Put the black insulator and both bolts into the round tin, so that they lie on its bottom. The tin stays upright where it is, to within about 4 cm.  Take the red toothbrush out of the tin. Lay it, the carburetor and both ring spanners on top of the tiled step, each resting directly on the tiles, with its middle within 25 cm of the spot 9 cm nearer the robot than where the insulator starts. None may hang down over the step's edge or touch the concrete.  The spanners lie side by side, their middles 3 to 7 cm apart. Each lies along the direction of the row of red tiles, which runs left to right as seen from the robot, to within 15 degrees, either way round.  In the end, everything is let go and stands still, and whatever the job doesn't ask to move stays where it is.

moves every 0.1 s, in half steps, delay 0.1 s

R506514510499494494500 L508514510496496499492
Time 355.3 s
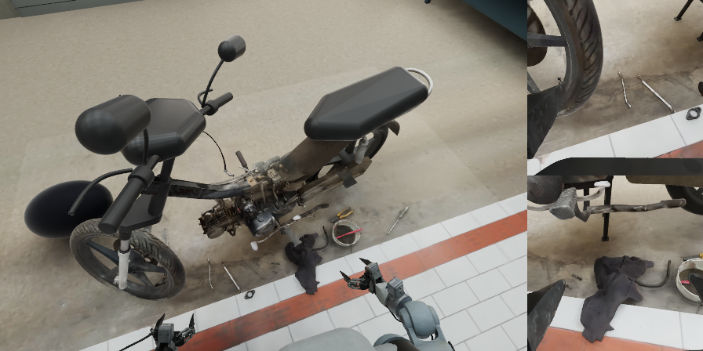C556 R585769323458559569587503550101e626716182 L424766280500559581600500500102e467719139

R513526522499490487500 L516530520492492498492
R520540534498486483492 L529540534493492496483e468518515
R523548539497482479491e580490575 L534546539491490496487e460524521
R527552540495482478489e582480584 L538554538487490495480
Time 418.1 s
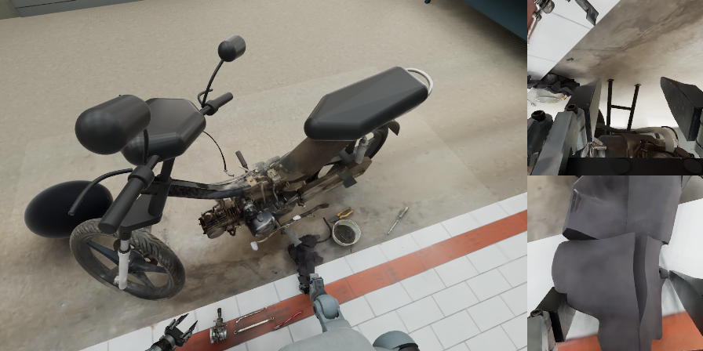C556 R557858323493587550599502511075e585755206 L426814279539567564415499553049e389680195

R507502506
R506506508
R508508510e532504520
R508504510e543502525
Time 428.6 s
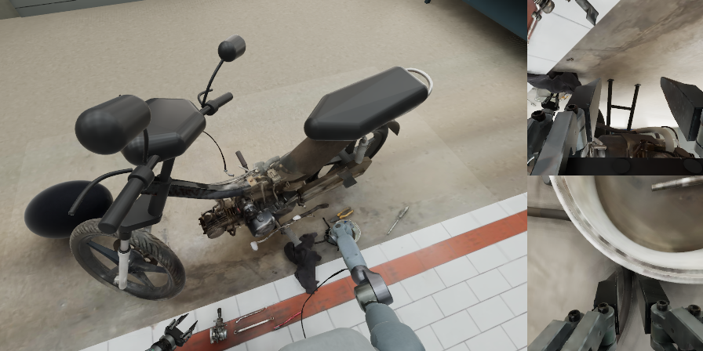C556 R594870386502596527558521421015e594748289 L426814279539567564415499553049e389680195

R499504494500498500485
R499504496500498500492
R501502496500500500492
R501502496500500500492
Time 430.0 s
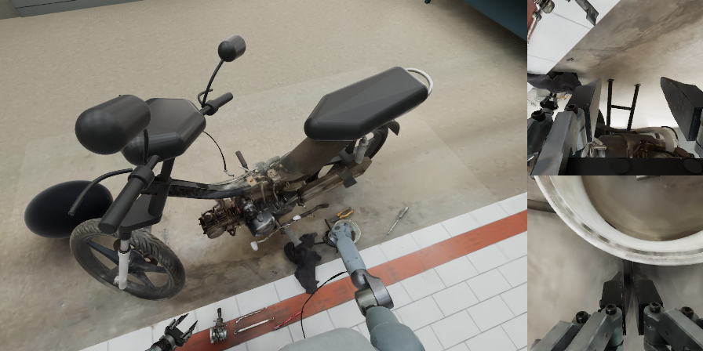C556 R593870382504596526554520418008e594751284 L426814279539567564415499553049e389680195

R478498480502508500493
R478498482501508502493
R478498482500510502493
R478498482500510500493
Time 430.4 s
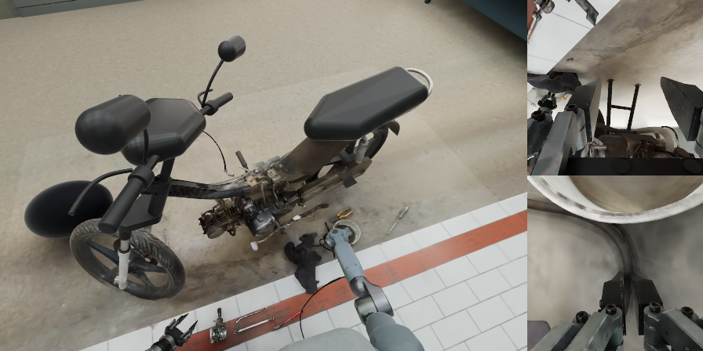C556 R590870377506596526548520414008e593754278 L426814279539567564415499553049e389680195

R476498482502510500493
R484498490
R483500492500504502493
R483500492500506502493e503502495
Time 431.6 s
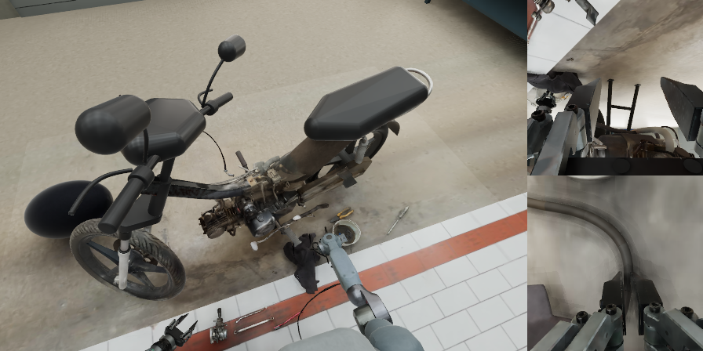C556 R585870371509596526538521410008e593756272 L426814279539567564415499553049e389680195

R494500499e508498502
R494500499e508498502
R496500501
R496500501
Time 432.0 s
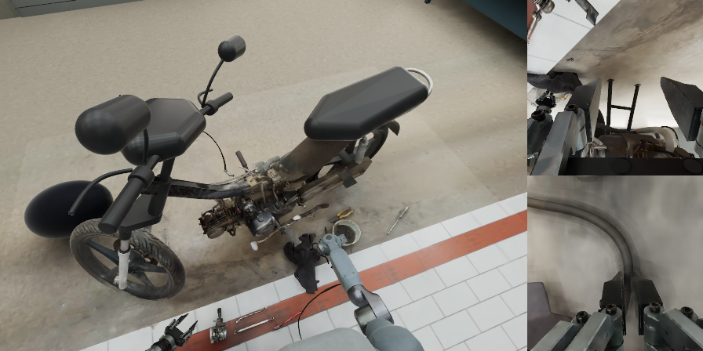C556 R585870371509596526538521410008e593756272 L426814279539567564415499553049e389680195

R496500501
R496500501
R496500501
R496500501
R496500501
R496500501
R496500501
R496500501
R496500501500500502516
R496500501500500502516
R496500499500500500513
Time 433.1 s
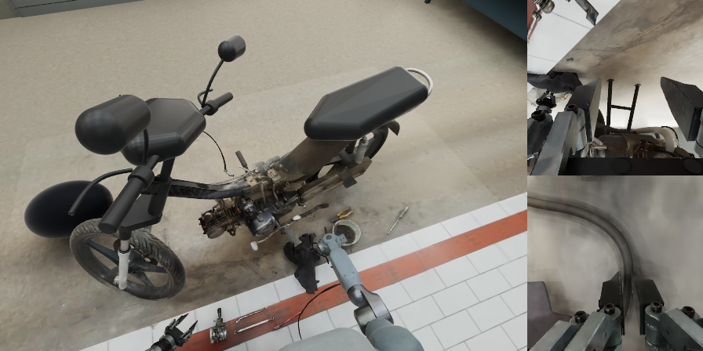C556 R584870372508596526538521410018e593756272 L426814279539567564415499553049e389680195

R499504494
R501504494
R501504494
R501504494
R501504494
R501504494
R501504494
R501504494
R501504494
R501504494
R501504494
R501504494
R501504494
R501504494
R501504494
R501504494
R501504494
R500490490
R498476485
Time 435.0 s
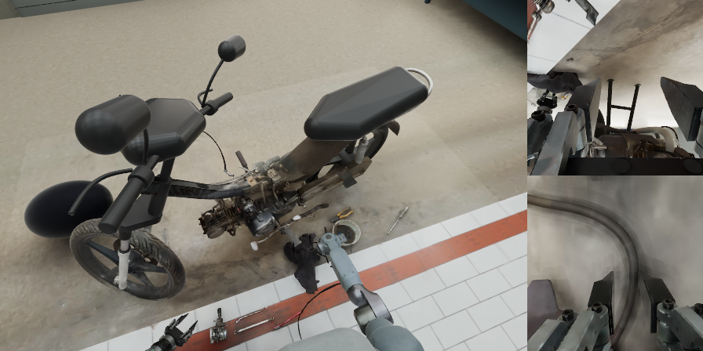C556 R584870371509596525538520410021e594757271 L426814279539567564415499553049e389680195

R498450493
R501428506
R496420507506502501500
R494420501
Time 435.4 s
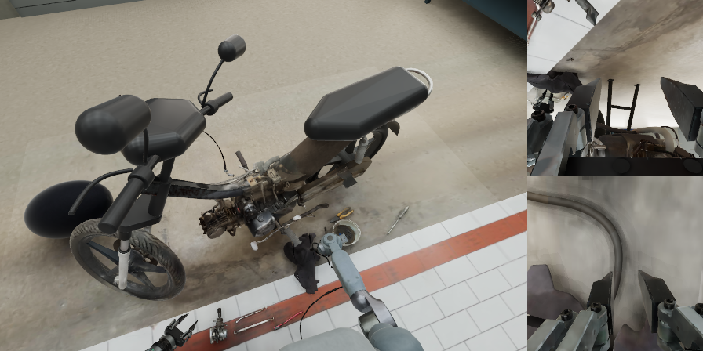C556 R583860367509597523537519409022e597758265 L426814279539567564415499553049e389680195

R487432485503502503500
R482440473503504503500
R476456457501506502500
R471466452501506502500
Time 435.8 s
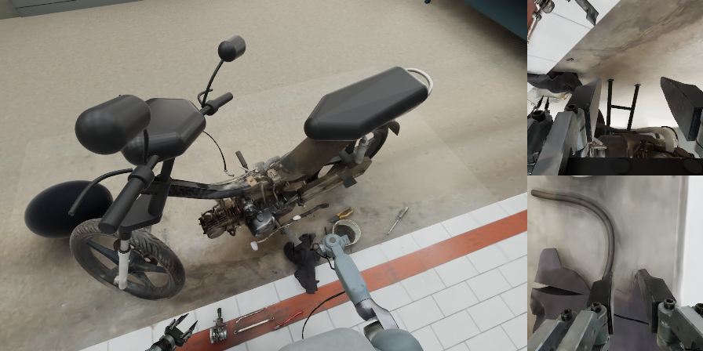C556 R580849359509597523534518408022e600759257 L426814279539567564415499553049e389680195

R467472449501506504500e519500455
R470470447501506504500e523498456
R474470448501506502500
R470472447501506502500
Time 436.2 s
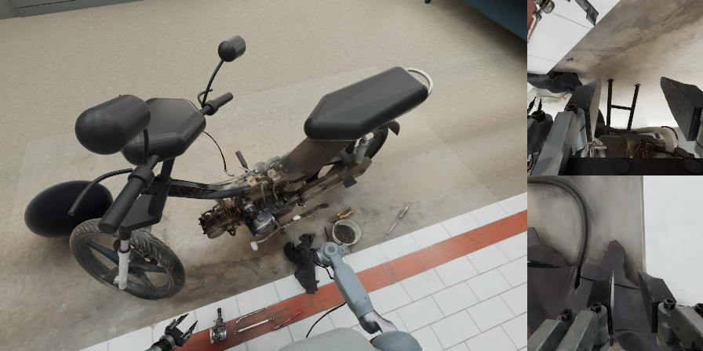C556 R575845346508597521528518406022e602759247 L426814279539567564415499553049e389680195

R466472446501506504500
R466472446501506504500
R463474448501506504500e520494470
R459476449499506504500e520492476
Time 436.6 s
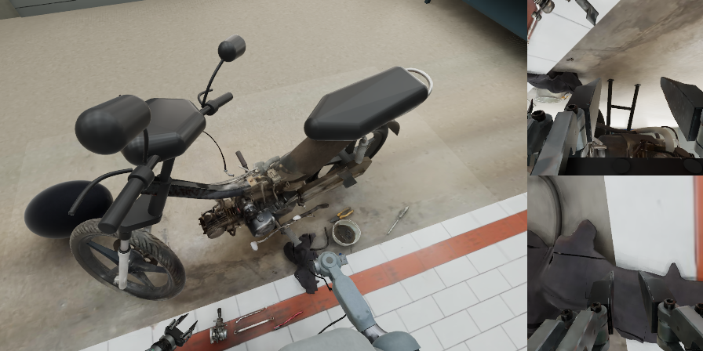C556 R569842334507598519522517404022e602759238 L426814279539567564415499553049e389680195

R454480454500506502500
R446484460501508504500
R432492469499510506500e490504500
R431496479499510506500e486506513
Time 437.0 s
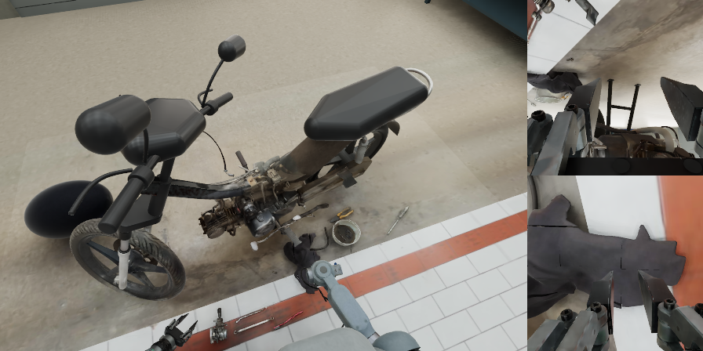C556 R559840324506598516515515402022e601760235 L426814279539567564415499553049e389680195

R427502496499508506500
R427510505499510504500
R430514518499510504500
R431518522499508504500e457510541
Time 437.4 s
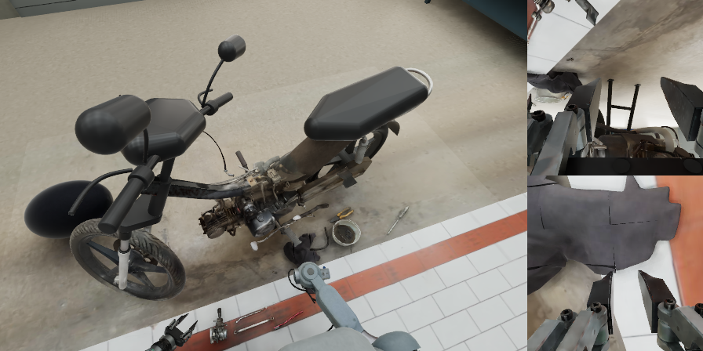C556 R545842323504599514507513401022e593762238 L426814279539567564415499553049e389680195

R437518532499508504500e460508546
R436520534499506504500
R438520536500508502500
R438520534500508502500
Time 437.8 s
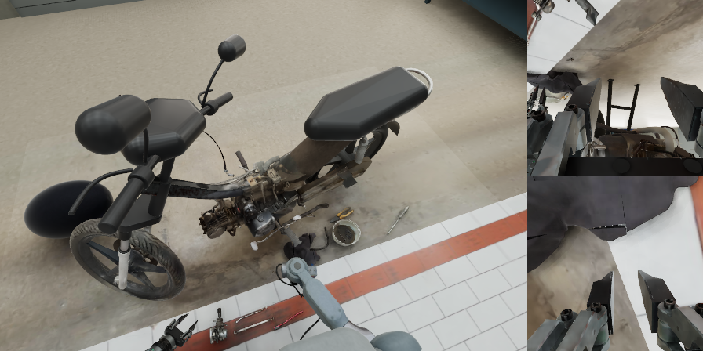C556 R532847327503599512501512401022e583763246 L426814279539567564415499553049e389680195

R438520536500508502500
R440520535499508504500e457496549
R463510524e487496538
R478514523
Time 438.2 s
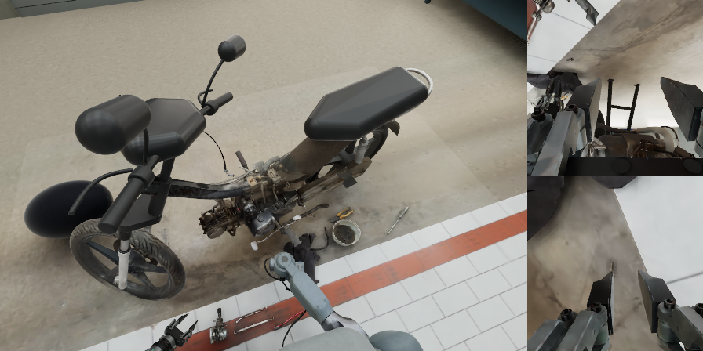C556 R521852332501600510496510401022e573763252 L426814279539567564415499553049e389680195

R473520524502504500500
R468520523
R483508518
R497510514
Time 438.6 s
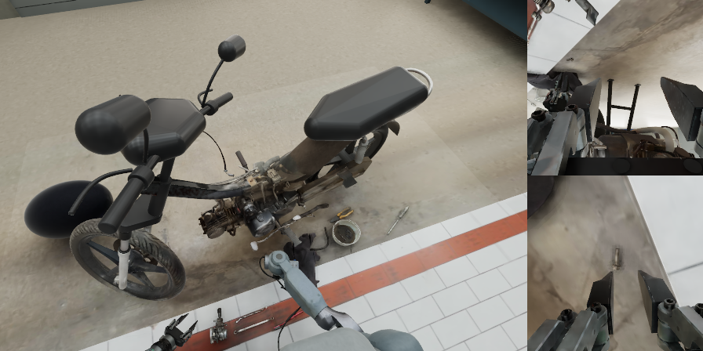C556 R516856334501600510494510401022e570762256 L426814279539567564415499553049e389680195

R497516512
R500516510
R499512512
R499508512
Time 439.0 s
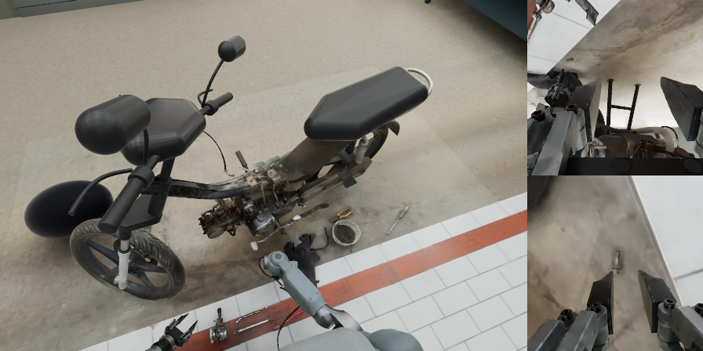C556 R516860335501600510494510401022e569762258 L426814279539567564415499553049e389680195

R499506512
R499506512
R499506512
R497504512
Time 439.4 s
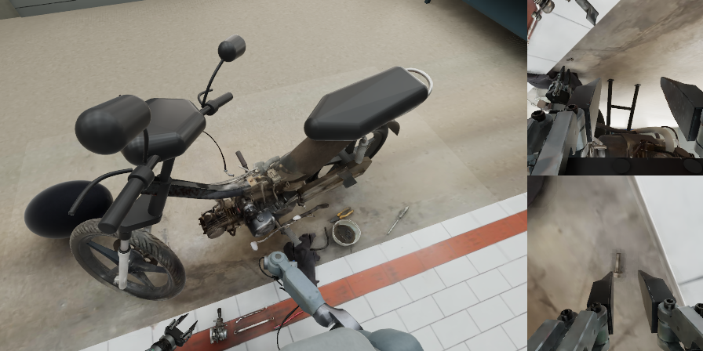C556 R516862335501600510494510401022e569761259 L426814279539567564415499553049e389680195

R497500512
R499496512
R500494510
R500494510
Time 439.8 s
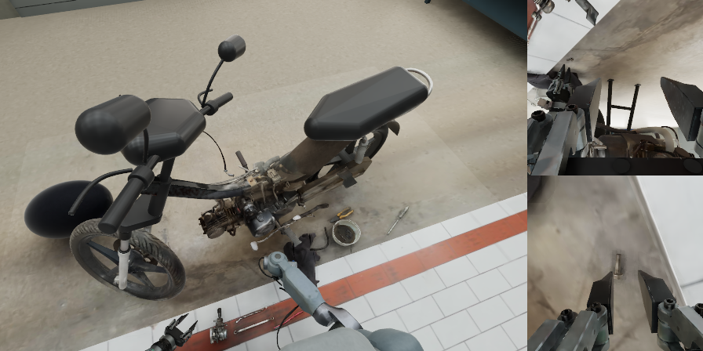C556 R516863335501600510494510401022e569761260 L426814279539567564415499553049e389680195

R500494510
R500494510
R502496507
R503498505
hold
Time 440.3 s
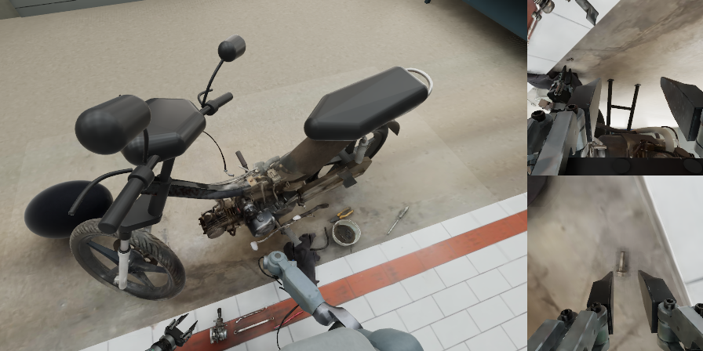C556 R516863336501599511494511401022e569761260 L426814279539567564415499553049e389680195

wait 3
R500512502498494500500
R500524502498486500500
R501528502500490500500
R504526499
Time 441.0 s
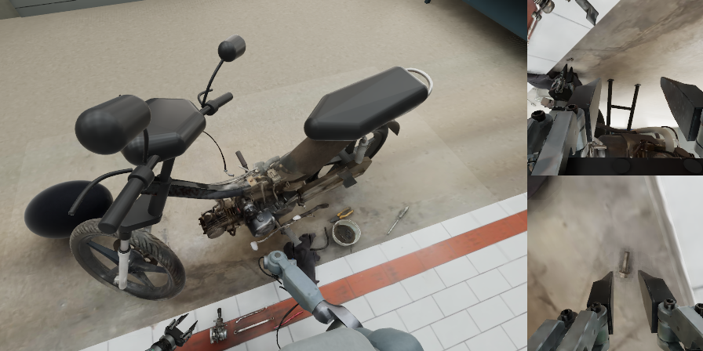C556 R515866337500599511500511401022e569761262 L426814279539567564415499553049e389680195

R502520499e504496516
R500516500e506496518
R503514503
R502514500
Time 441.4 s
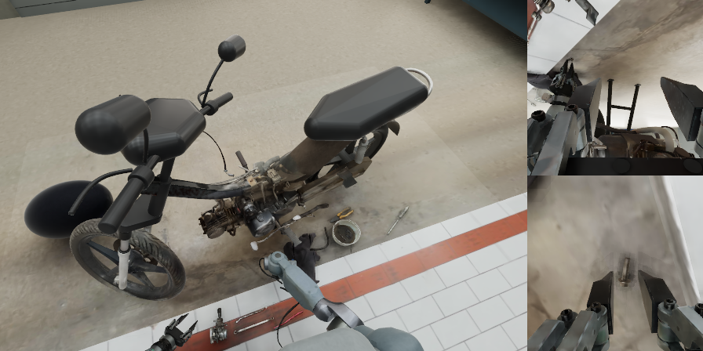C556 R516869338500599511500511401022e569760264 L426814279539567564415499553049e389680195

R500510498
R497508497
R496508499500498500489e505496514
R494508499498498500489e506496516
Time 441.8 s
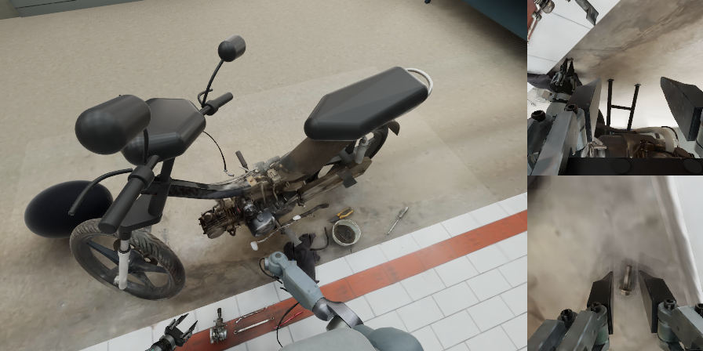C556 R515871338500599511500511401019e569760265 L426814279539567564415499553049e389680195

R504506499499498498492
R505504497
R505504495500500500488
R505504497500500500488
